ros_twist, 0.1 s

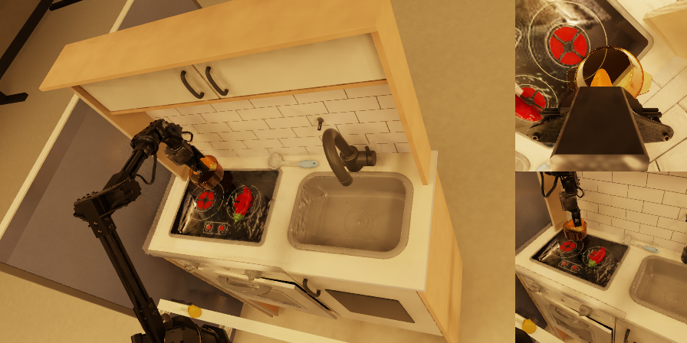R 398 163 138, 1 0 -100, 75 66 1, 28. Camera 8 -497 813, 41 54 -74, 28 -84 -46

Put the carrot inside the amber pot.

twist: {linear: {x: 0.003, y: 0.006, z: -0.001}, angular: {x: -0.02, y: 0.02, z: 0.07}}
gripper: {position: 0.021}
